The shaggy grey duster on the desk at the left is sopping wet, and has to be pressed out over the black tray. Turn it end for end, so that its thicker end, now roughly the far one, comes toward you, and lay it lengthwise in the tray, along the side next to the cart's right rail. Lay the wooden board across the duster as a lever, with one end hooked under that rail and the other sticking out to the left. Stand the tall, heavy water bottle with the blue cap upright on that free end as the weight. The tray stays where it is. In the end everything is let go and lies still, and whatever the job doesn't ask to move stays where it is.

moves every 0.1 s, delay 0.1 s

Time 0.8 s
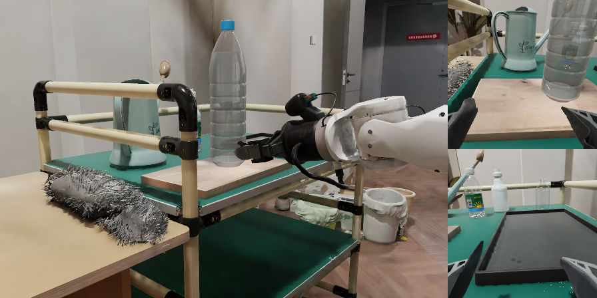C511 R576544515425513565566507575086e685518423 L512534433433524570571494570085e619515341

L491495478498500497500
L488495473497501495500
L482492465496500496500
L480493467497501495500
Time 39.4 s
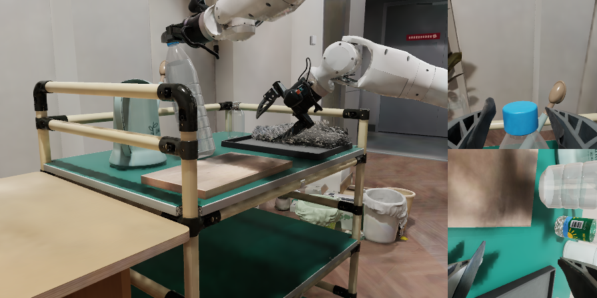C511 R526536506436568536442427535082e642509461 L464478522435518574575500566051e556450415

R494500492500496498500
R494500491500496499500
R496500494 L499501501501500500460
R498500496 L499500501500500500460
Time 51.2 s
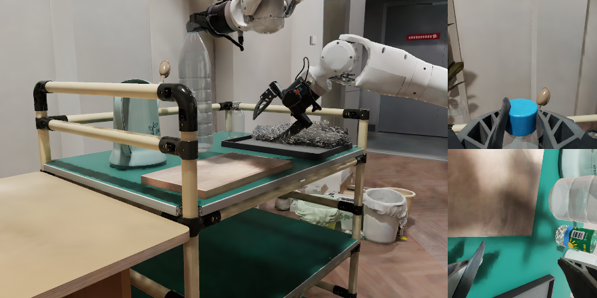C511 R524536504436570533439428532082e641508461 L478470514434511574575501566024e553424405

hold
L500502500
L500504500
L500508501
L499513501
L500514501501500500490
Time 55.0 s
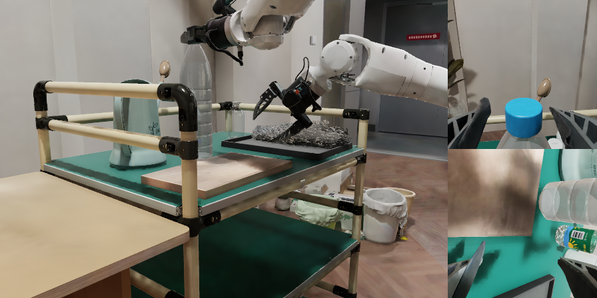C511 R524536504436570533439428532082e641508461 L478478514434510574575500566060e552429407

L500498501
L500497500
L500497500
hold
hold
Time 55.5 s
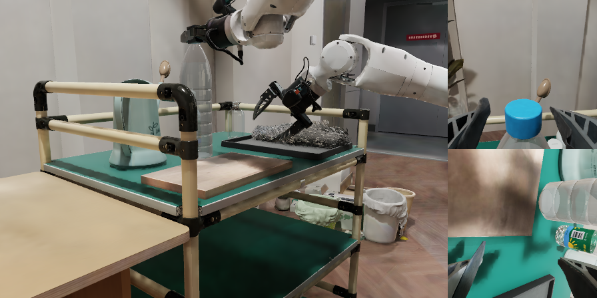C511 R524536504436570533439428532082e641508461 L478478514434510574575500566061e552429407

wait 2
L503500496
L507500492
L513498484500500500512
L518498478500500501512
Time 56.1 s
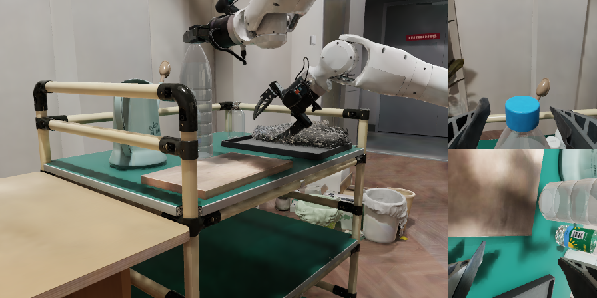C511 R524536504436570533439428532082e641508461 L480478512434510574575500567063e552426406

L517504472500498498513
L514512469499496496507
L506520470499493494506
L500526473499492492500
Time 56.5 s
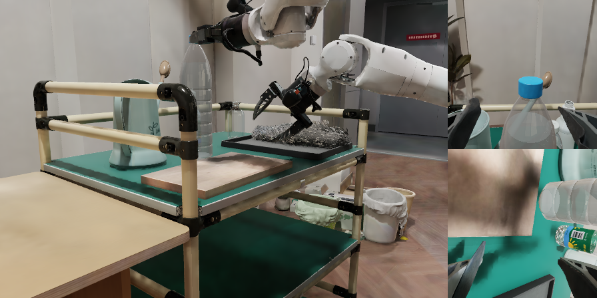C511 R524536504436570533439428532082e641508461 L486480501431512571571497570079e552419401

L498522480499493493500e491505490
L497524481499492492500e490508491
L497528479499491491500
L497529479499492492500
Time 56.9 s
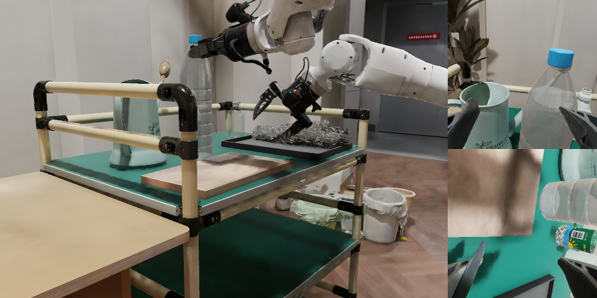C511 R524536504436570533439428532082e641508461 L485489492424521562562491578081e550420398

L497528479500492492500
L496530477500491491500
L497528479499492491500
L496528479499492492500e489514490
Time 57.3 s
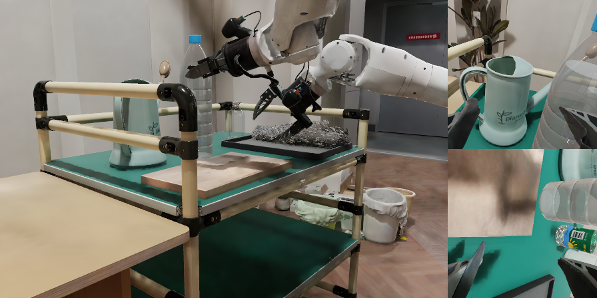C511 R524536504436570533439428532082e641508461 L483500483420531552550484585081e547424396

L496529478499491491500e488516489
L496529478499491491500
L495526479500491492500
L495528477500491492500
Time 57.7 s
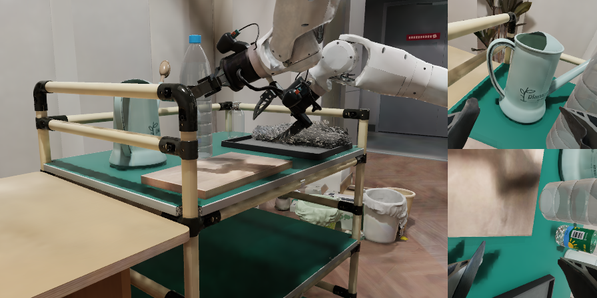C511 R524536504436570533439428532082e641508461 L482511474419541542537480591081e543429393

L495527478499492492500
L495527479499491492500e491518489
L495528478500490492500e490520488
L496528478500491492500
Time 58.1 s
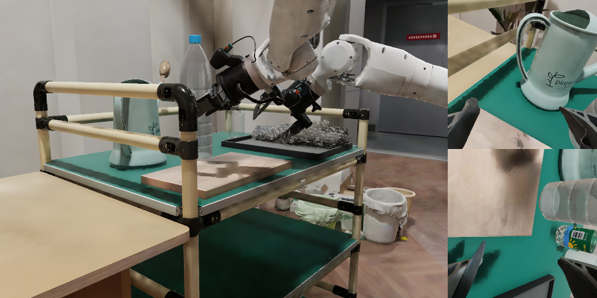C511 R524536504436570533439428532082e641508461 L480522465419551531522477595081e541434390

L495528478499492492505
L493528478499493493505
L494524481500494495500
L494522484500496496500
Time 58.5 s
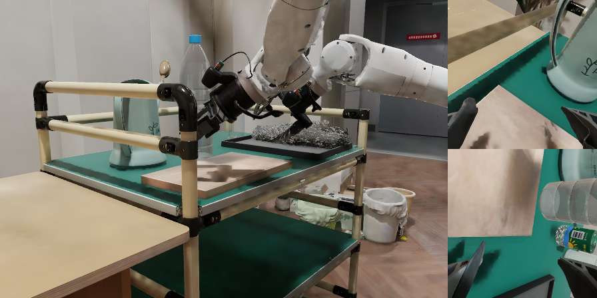C511 R524536504436570533439428532082e641508461 L478532457422559522509477597085e538440387

L493520486500498498500
L493519486500498499500e496515491
L496513490e497511493
L497510492
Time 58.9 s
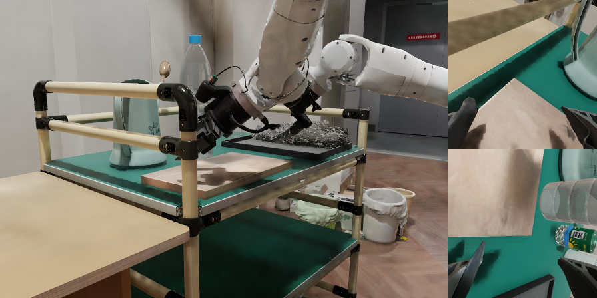C511 R524536504436570533439428532082e641508461 L476540452423561519505476597085e537445384

L496509494
L495509493
L496508494
L496507495
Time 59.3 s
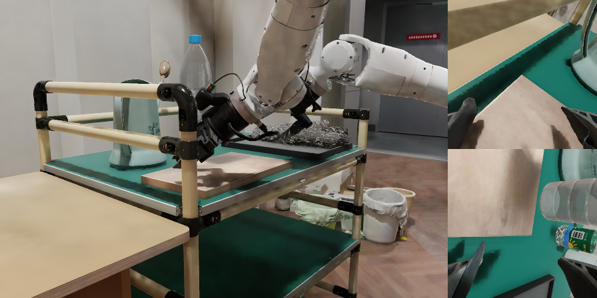C511 R524536504436570533439428532082e641508461 L475543450424562519505476597085e537447383

L496507494
L496507494
L496507494
L498505496
